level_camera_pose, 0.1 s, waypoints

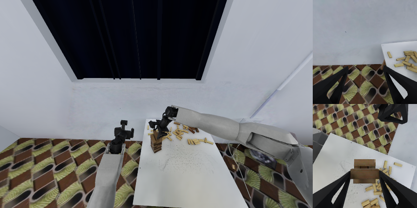R 0 565 374, -47 86 -17, -36 0 93, 69. L -237 582 430, -7 46 89, 99 15 0, 89. Base. Camera 769, 0 61 79, 100 0 0
R500641344453586483464500593069 L441646357493546589599515500089 B500500500

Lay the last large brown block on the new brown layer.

R501645344453587483464499593028 L441646357493545589599515500089
